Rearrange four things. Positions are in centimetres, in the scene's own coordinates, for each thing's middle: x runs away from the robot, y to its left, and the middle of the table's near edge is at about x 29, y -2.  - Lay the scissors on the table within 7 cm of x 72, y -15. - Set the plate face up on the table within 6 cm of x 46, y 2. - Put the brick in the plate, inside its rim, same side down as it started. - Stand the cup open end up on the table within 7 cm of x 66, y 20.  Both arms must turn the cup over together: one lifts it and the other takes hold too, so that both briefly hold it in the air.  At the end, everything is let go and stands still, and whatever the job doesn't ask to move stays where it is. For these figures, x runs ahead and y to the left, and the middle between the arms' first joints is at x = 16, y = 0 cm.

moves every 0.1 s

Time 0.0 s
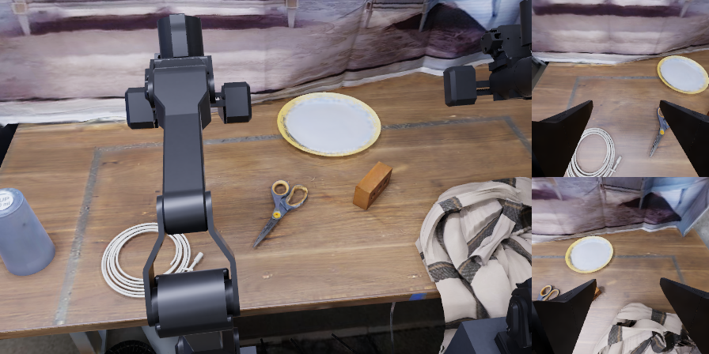C544 R593623431488565575599501516084 L470625416488566574599502514087

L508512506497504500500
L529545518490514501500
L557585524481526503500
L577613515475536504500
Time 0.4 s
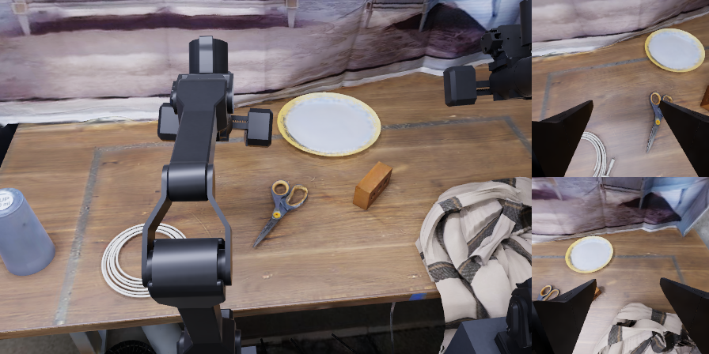C544 R593623431488565575599501516084 L480642421499576565600504497087

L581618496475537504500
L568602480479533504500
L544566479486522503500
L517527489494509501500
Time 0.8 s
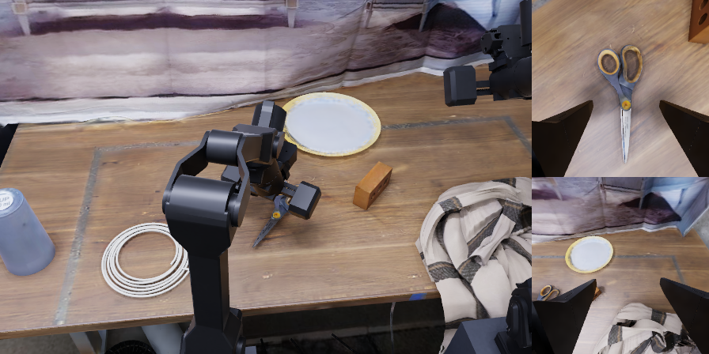C544 R593623431488565575599501516084 L507682415519592535588501452087

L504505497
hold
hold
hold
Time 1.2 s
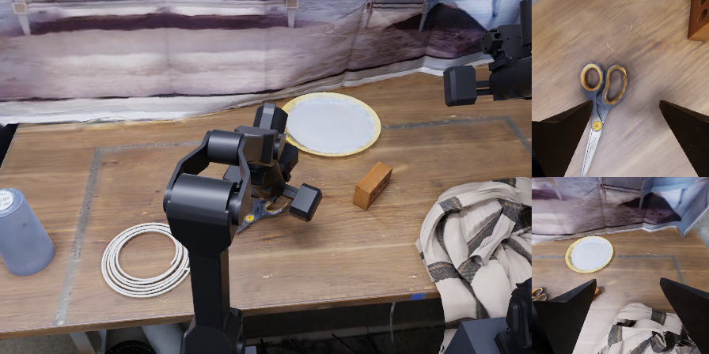C544 R593623431488565575599501516084 L508683415519592535588500452087

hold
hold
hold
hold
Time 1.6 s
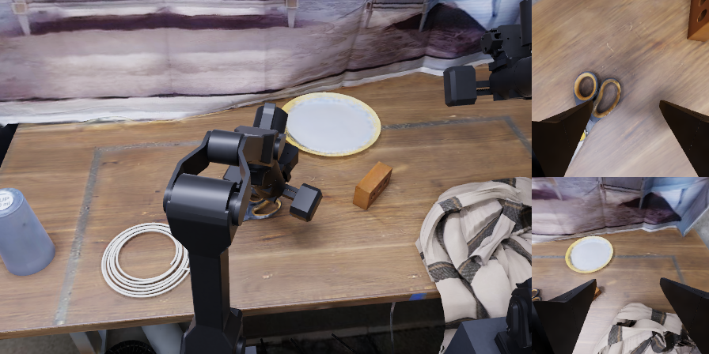C544 R593623431488565575599501516084 L508683415519592535587500452087

hold
L498500500500501500500
L492502500499504501500
L486501501499508502500
L481501500499512503500
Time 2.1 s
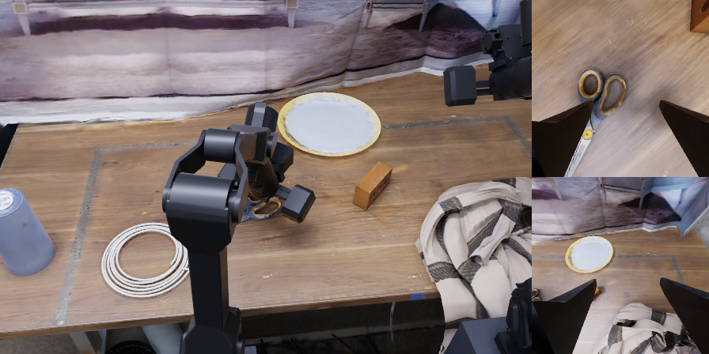C544 R593623431488565575599501516084 L504683415520593532584501446087

L477501499499514502500
L474502498498515501500
L473501498499515501500
L474499497500515500500
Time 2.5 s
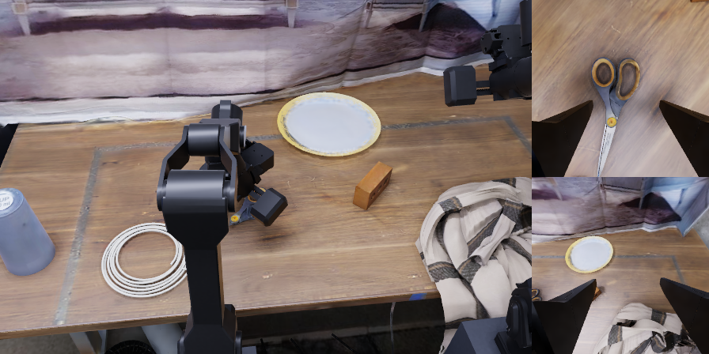C544 R593623431488565575599501516084 L494683414526593525571500430087

L476498497501514499500
L480499497502512499500
L484499497502509499500
L491499498501506499500
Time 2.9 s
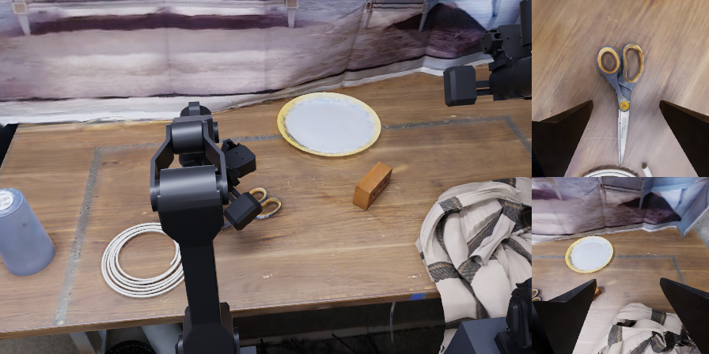C544 R593623431488565575599501516084 L487683413531592523560500420087

L496499500
hold
hold
hold
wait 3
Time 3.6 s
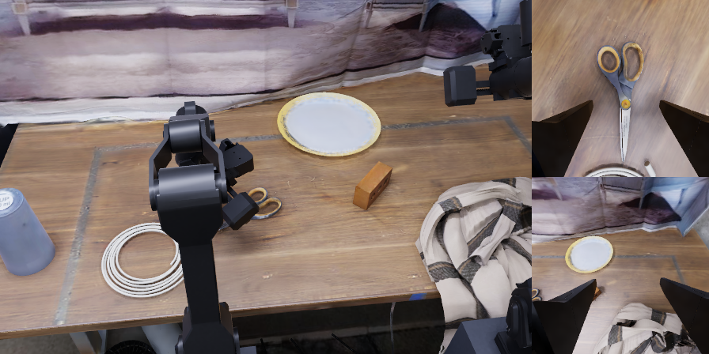C544 R593623431488565575599501516084 L486683413532592523558500419087

L500505501500501500460
L501510501500502500460
L501513500500503500468
L501513500500504501490
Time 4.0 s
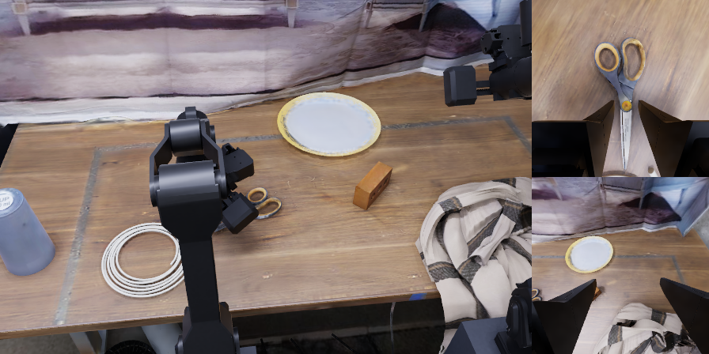C544 R593623431488565575599501516084 L486686413533592522556500417037

L501512500500502500509
L500512500
L500511500
L500511500
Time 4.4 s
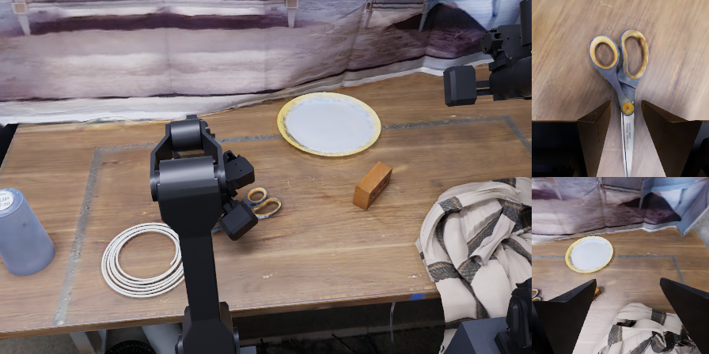C544 R593623431488565575599501516084 L486691413533592522555500416039

L500506500500500500461
L500502499500500500461
L500501499500500500476
L500500500500500500483
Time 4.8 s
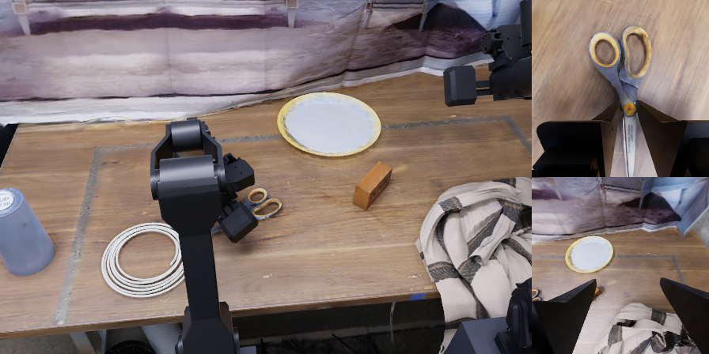C544 R593623431488565575599501516084 L486692413533592522555500416018

L501501499500501500483
L500500500500500500483
L500486499
L500470499
L500458500502493499490
L500455499503485497490
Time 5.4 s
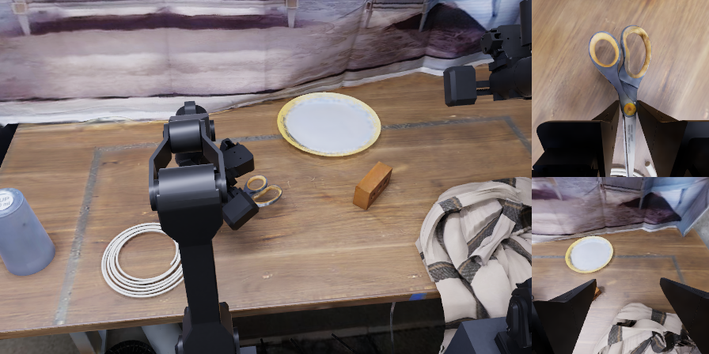C544 R593623431488565575599501516084 L486680413533591525560500420018

L500454500504481496490
L500454500505480496490
L501473500503488498490
L500491500501496499490
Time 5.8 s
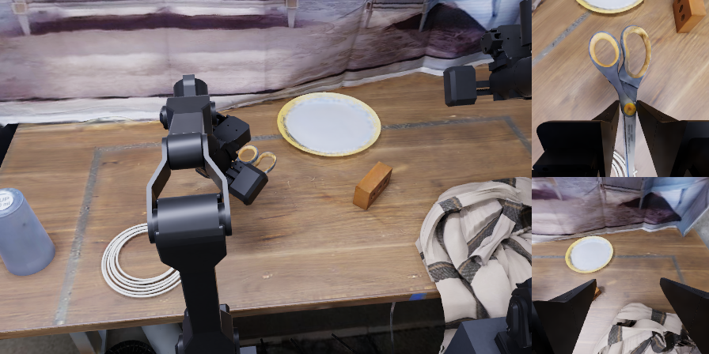C544 R593623431488565575599501516084 L486666413529589536576501435018

hold
hold
hold
hold
R499501502500499499500
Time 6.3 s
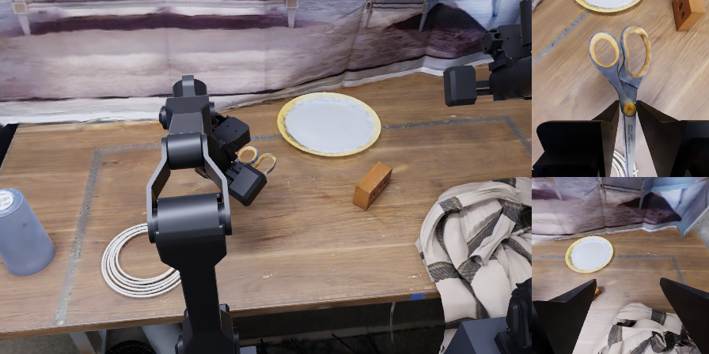C544 R593623431488566575599500516084 L486666413529589536575502434018

R495503507499497496500
R489506515497494492500
R483509522496491489500
R477514528496488485500
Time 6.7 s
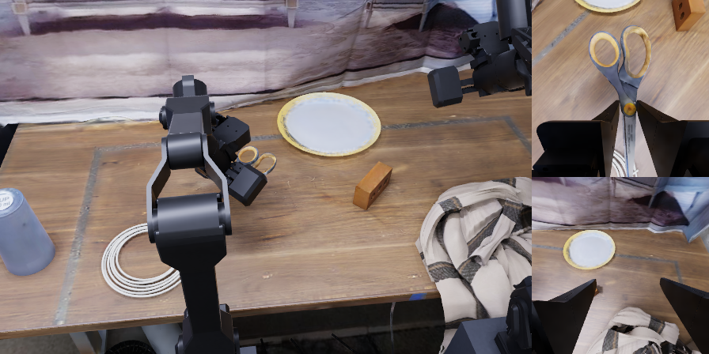C544 R588627438488570570596490526084 L486666413529589536575502434018

R471519532495485482500
R465524534494483480500
R458530534494481478500
R453536532494479477500
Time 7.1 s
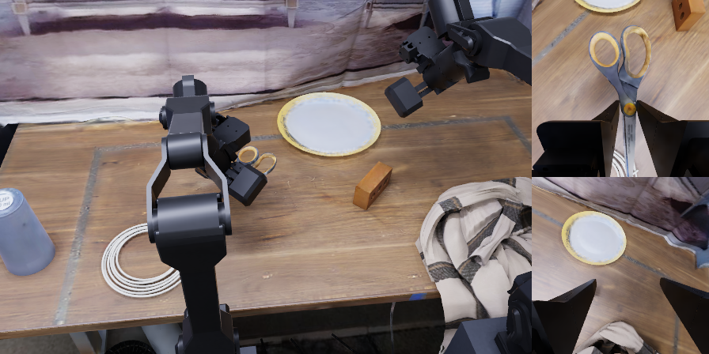C544 R573638451492578562580467551084 L486666413529589536575502434018

R450540530495478477500
R448545525495478477500
R448547519495478477500
R450547513496479478500
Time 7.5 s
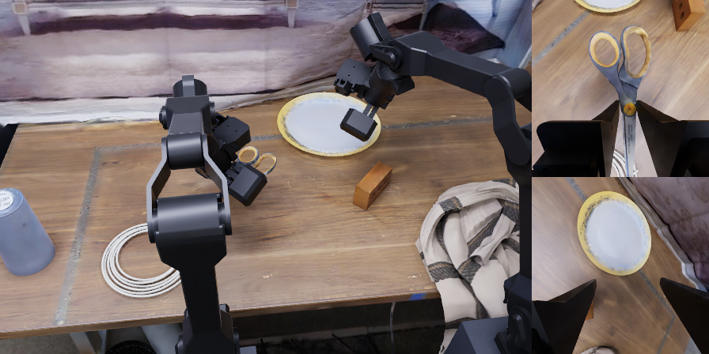C544 R552657459499584555546452574084 L486666413529589536575502434018

R454546508497481480500
R460542504497483483500
R467536502497486486500
R476525500498489489500
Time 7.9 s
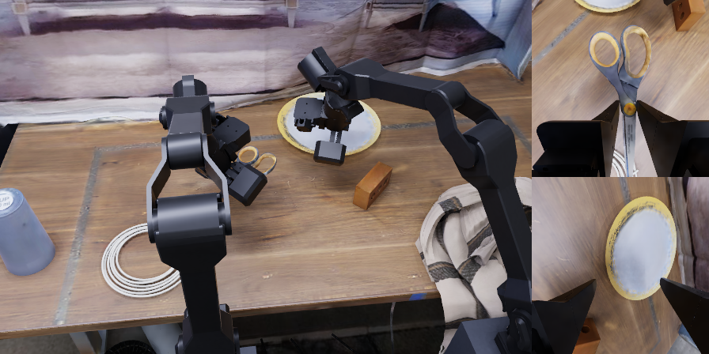C544 R537674459505585552516448584084 L486666413529589536575502434018

R486515499499493493500
R495506500500498498500
hold
hold
